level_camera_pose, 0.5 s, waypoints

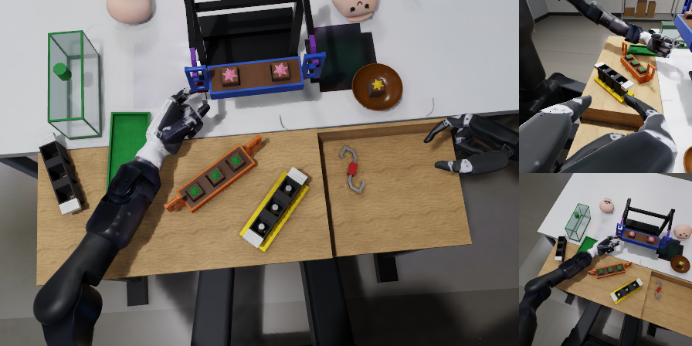R 284 783 220, -90 33 -29, -29 5 96, 36, tips -3 93 169, -5 146 186, -15 93 120, -33 96 122, -55 97 120. L -103 882 353, 88 -41 24, -12 30 95, 33, tips -1 108 159, 0 164 168, 8 104 106, 27 105 107, 46 109 109. Camera 1014, 0 97 23, 100 0 0
R571696305410533471471505596036t500500500i500500500m500500500r500500500l500500500 L474720338588459524488530595033t500500500i500500500m500500500r500500500l500500500

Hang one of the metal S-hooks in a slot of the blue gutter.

R571696305410533471471505596041i500499500 L475719334588458524489531595000t500499500
